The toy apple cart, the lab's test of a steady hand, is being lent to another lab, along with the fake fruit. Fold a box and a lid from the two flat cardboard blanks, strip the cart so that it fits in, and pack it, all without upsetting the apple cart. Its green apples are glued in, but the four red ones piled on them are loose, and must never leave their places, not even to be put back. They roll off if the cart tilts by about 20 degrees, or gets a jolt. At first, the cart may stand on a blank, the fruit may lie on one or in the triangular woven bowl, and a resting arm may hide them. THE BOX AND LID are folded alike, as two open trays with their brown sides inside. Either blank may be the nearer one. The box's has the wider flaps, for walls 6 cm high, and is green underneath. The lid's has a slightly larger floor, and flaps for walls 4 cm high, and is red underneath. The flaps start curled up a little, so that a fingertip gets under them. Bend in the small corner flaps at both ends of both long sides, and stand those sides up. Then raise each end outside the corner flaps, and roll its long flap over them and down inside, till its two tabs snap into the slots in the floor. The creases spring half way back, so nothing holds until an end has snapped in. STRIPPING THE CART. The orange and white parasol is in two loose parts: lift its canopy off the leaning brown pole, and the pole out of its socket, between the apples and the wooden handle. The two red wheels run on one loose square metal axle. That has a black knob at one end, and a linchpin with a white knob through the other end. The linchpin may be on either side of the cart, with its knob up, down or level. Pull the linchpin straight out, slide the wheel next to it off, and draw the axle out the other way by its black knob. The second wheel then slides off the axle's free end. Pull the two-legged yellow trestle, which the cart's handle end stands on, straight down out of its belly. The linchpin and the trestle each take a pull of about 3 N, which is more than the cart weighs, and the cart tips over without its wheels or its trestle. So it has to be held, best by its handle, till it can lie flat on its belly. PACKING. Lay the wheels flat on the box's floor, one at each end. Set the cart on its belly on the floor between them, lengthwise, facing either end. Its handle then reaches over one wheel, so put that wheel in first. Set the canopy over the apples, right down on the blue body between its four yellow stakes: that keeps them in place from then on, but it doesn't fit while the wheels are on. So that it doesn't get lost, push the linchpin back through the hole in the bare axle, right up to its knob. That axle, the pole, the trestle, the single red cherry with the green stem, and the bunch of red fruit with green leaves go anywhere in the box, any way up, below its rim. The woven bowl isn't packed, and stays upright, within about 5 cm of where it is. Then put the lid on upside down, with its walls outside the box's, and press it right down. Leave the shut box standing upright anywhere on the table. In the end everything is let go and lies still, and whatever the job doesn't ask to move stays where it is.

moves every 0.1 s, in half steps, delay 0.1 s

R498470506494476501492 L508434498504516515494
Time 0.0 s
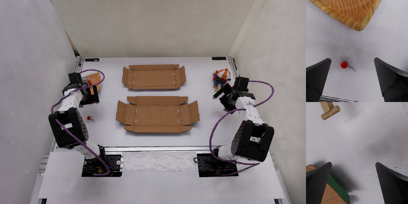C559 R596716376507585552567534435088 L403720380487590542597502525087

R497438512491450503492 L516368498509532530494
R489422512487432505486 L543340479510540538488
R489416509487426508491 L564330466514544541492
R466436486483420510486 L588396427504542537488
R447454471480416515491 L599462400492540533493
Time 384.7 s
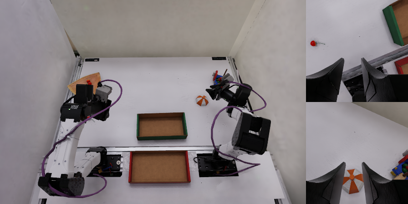C559 R580699396445519581583503556033 L440690347523582552592500460036

R548492515429574512500
R556510517429578508500
R564524517435580504500
R570526518441582498500
R571532520447582493500
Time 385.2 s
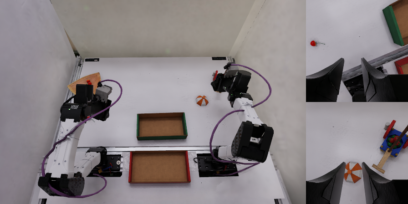C559 R589697400482548586598516512033 L440690347523582552592500460036

R573532521450582488500
R568538517460574485500
R564542517467568480500
R552550506478546485500
R537550503487528491500
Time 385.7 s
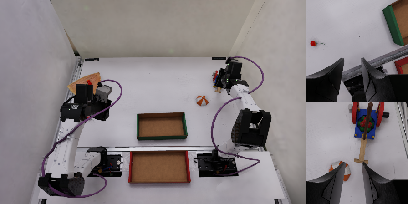C559 R600706403520569570595503470033 L440690347523582552592500460036

R521526505497514498500
R507512507502506501500
R503506507
R502506508
R499510504501506503500
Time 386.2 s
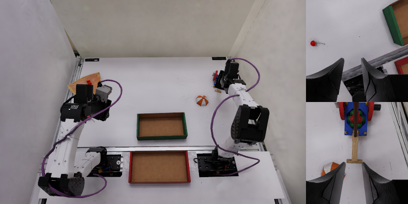C559 R602709403524570567594500467033 L440690347523582552592500460036

R498514499497508501500
R498514499499508502500
R497514501499506502500
R494512501
R495508504
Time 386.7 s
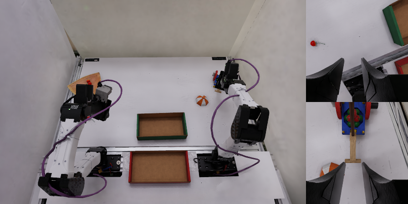C559 R602710402526570566593500464033 L440690347523582552592500460036

R494508505
R494508505
R492508504
R492508504
R492508504
R492508504
R492508504
R495508504
R497506505
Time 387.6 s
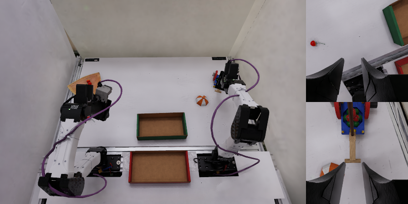C559 R602710402526571566593500463033 L440690347523582552592500460036

R497504505
R497500505
R499496504
R499496504
R499496504
R499496504
R499496504
R499496504
R498498503
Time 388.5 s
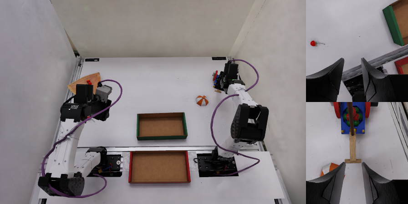C559 R602711402526571566593501462033 L440690347523582552592500460036

hold
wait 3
R501508513502498501500
R505516525504496501500
R509530530504494501500
R509536530504492501500
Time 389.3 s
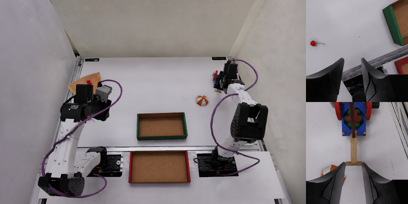C559 R602713405526570566593501463033 L440690347523582552592500460036

R505538528503492502500
R508536527503492499500
R510522521503494499500
R510520517
R510516514
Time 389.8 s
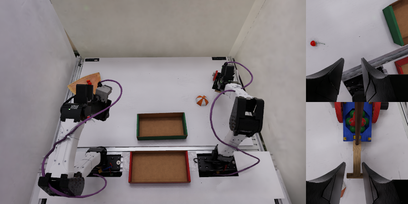C559 R602721409524570567594501465033 L440690347523582552592500460036

R513518513
R510518510
R512518508
R513514506
R513512506
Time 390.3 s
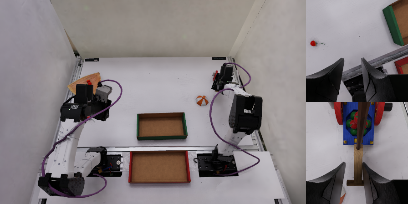C559 R602724411524570568594501465033 L440690347523582552592500460036

R512508503
R512506501
R511502498
R511502498
R510506492497500501500
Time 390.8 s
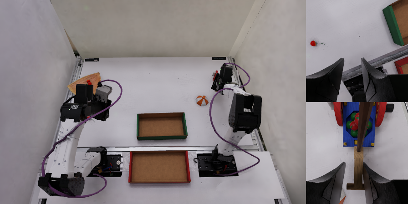C559 R603725411524569568594501465033 L440690347523582552592500460036

R508508488494502501500
R508508488
R510508490
R510508490
R510508490
R510508490
R510506490
R510508490
R508506491
R507506490
R506506492
R506506492
R506504492
R506504492
R506504492
R506504492
R506504492
R504504493
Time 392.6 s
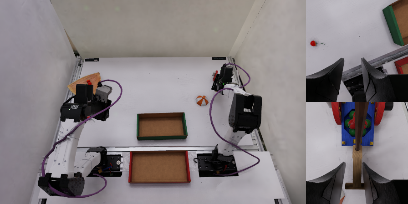C559 R603726410524570567594501465033 L440690347523582552592500460036

R503502495
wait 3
R504496498502498501500
R508490498
R508488498502498501492
R503488499503496499492
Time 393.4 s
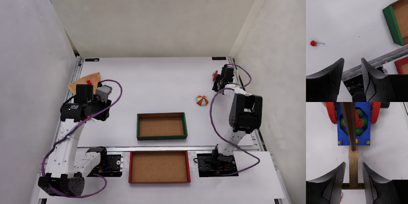C559 R605726410525571566593501463032 L440690347523582552592500460036

R497488501503496499494
R493486503504494501500
R493486503504494501500
R493486503504496501500
R495486504504496501493
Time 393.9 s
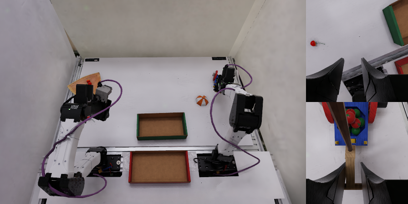C559 R605726409525571565593501464026 L440690347523582552592500460036

R494484505504496501493
R495486504504496501495
R495484504
R495486504
R495486504
R495490504503498499494
R493496503501500498494
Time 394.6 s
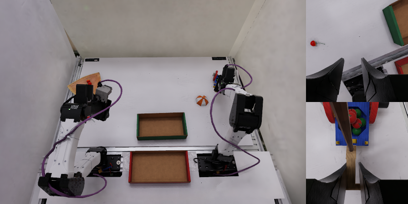C559 R605726409524572566593501464018 L440690347523582552592500460036

R493494503501500498481
R493494503501500498485
R493494503501500498487
R493494503501500498487
R493494503501500498487
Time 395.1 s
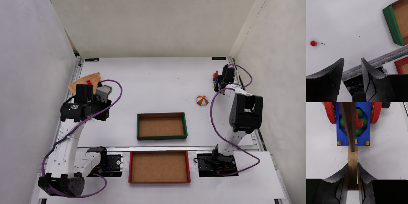C559 R605726409524571566593501464014 L440690347523582552592500460036

R493494503
R493494503
R494494501
R497494501
R500494500
R499496502
R499494502
R499496502
R499494502
R499494502
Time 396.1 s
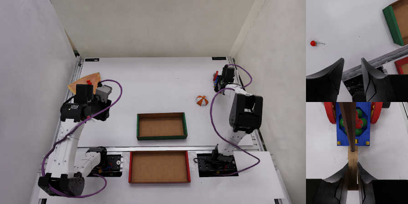C559 R605726409525572565593501464014 L440690347523582552592500460036

R499494502
R499496502
R499496502
R499494502
R499494502
R499456512510500500490
R498418521518498498490
R495400518518500498490
R492384519518500498490
R489362524521500497490
R485348526523500499490
R484342523523486499490
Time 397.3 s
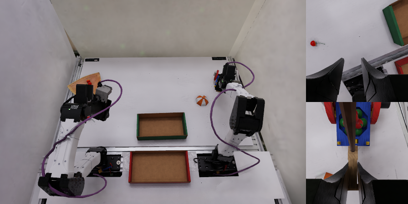C559 R604718407525573564593500464014 L440690347523582552592500460036

R483344518520474499490
R479350513518460498490
R472356510517450497490
R459362506517444497490
R448364501517442497490
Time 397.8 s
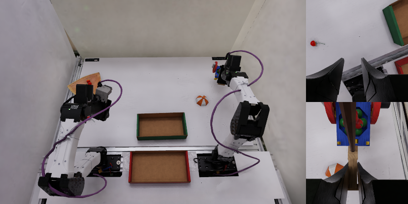C559 R599700408513572568598501480014 L440690347523582552592500460036

R432378497517442497490
R418388495517440497490
R403418490517440497490
R392440487514440500490
R388450487514438500490
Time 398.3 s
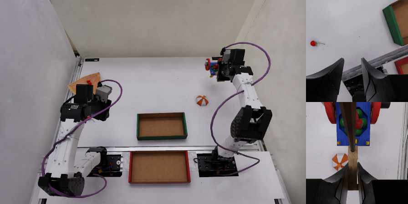C559 R589691405495573568600499508014 L440690347523582552592500460036

R391456486515440503490
R395450491518442502490
R396442497521442502490
R393452500518442502490 L538480526521504495500
R392462502515440506490 L575460553543508490500
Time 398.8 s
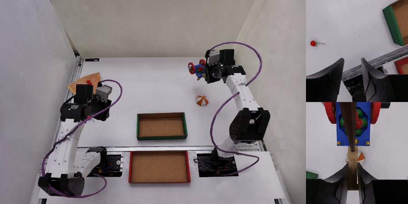C559 R571691401475574562593499538014 L440690348523582552592500460036

R392458502515440506490 L606452575556514482500
R391456503517440507490 L611450585558510474500
R388458504516440508490 L609452596554502467500
R386460500516440508490 L612450603553498461500
R387460498513442509490 L617446601550496454500
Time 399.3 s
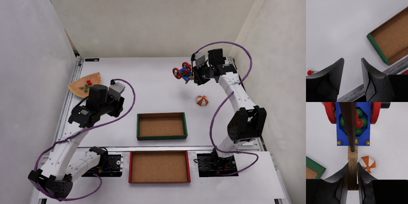C559 R555691398458574552577499564014 L462685358541562567585503447036

R387460496513442509490 L618440600551496450500
R388458494512442511490 L625432604552494441500
R387460491512440511490 L636420607556494432500
R397462491511444512490 L633416603554494428500
R406464492511450512490 L623412596549492427500
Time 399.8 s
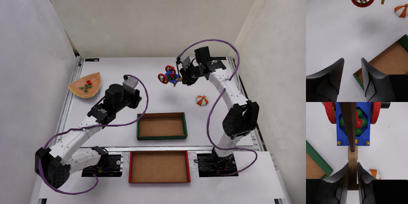C559 R538690396446575538556498583014 L487684374556533576582492443036

R422466493510458514490 L627388591548500422500
R436464495510464514490 L638364589551508418500
R451462498510472514490 L614378578538504437500
R462462503510480514490 L589384565531498454500
R468462505509484516490 L545392538525494466500
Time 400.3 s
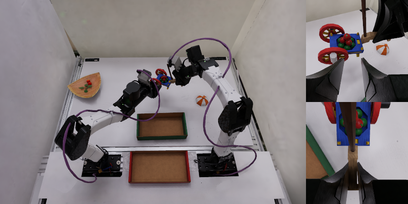C559 R531690394441575530543498590014 L511679389563505577576478439036

R469464506509486516490 L515410520520492475500
R476476503505490513490 L500442510512494482500
R480488501502494511490 L497460508506494487500
R480488501502494511490 L497480505504498493500
R480488501502494511490 L493496503504500498500
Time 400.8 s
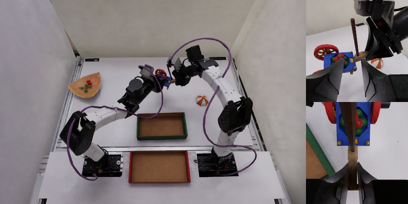C559 R531690394441575529543498590014 L513672391562496578575476439036

R480488501502494511490 L493496503
R480488501502494511490 L496496502
R480488501502494511490 L497496501
R480488501502494511490 L497496501
R482488502502494511490 L497496501
R482488502503494509490 L497496501
R485490504503494507490 L496496502
R488492504503496507490 L496496502
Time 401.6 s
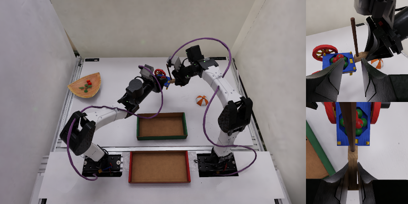C559 R530690394439574528542500591014 L513672391563496578575476438036

R489492505504496505490 L497496501
R489492505504496505490 L496496502
R489492505504496505490 L496498502
R489492505504496505490 L496498502
R489492505504496505490 L496498502
R489492505504496505490 L496498502
R489492505504496505490 L496498502
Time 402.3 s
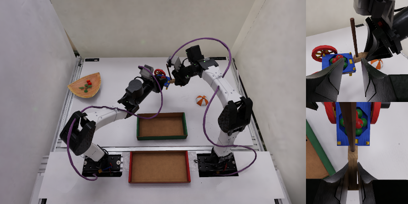C559 R530690394439574528542500591014 L513672391563495578575476438036

R491494506 L496496502
R492494504 L498498503
R495496504
R498498503
hold
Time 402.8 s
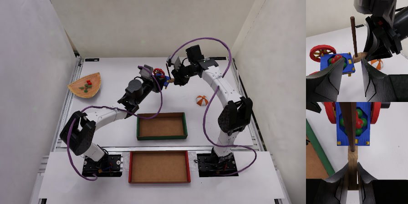C559 R529689394437572528541500591014 L513671391562494578575476438036

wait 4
R497494501 L511482512504498498495
R497490498502498504490 L525462524507498493495
R497488498 L532460534509498494494
R497488498 L537456538509496494500
R498490499 L534462535508496496500
R501490498 L532470531507498497500
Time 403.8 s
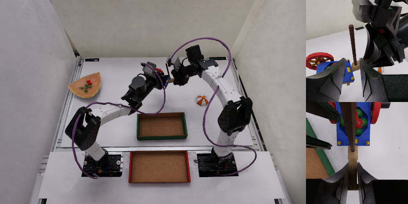C559 R528689394436572528540500592014 L518670397562492578575477438030

R501492498 L524474521507498497500
R503496499501500498490 L520478516
R504502501499502497490 L520476513
R504502501 L517470511505498496500
R504502501 L513470506505498496500
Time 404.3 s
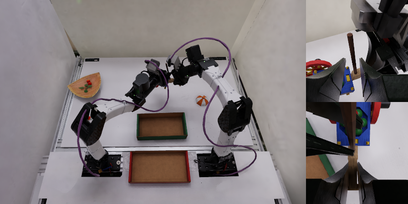C559 R528689394436572528540500592014 L521671401562493578575477438030

R504500501 L509470501
R506500499 L507472500
R506500499 L506480499504498498500
R504500501 L506486499501500498500
R506500499 L504492498
R506500499 L504498498499500502500
R504500501 L502504497
R504500501 L501504498
R506500499 L501504498
R506500499 L501504498
R506500499 L501504498
R506500499 L502504497
R506500499 L502504497
R504500501 L502504497
R504500501 L502504497
R504500501 L502504497
R504500501 L502504497
R504500501 L501504498
R504500501
R504500501
R503500499
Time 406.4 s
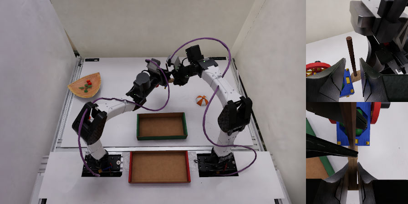C559 R528689394436572528540500592014 L521670401562492578575478438030

R503498499
hold
hold
hold
hold
